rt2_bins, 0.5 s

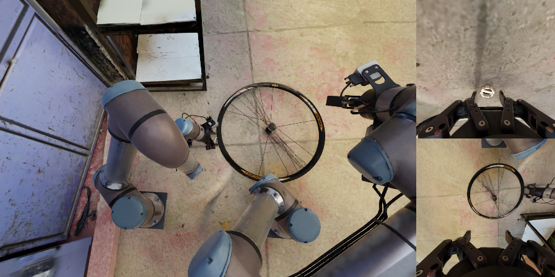R 369 -365 530, 49 0 -87, 2 100 1, 88. L 380 21 21, 10 -46 -88, 98 22 0, 61. Camera 72 -1 1083, 28 5 -96, 6 -100 -4

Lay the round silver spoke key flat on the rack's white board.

0 128 128 128 128 128 128 0 128 128 129 128 128 128 93
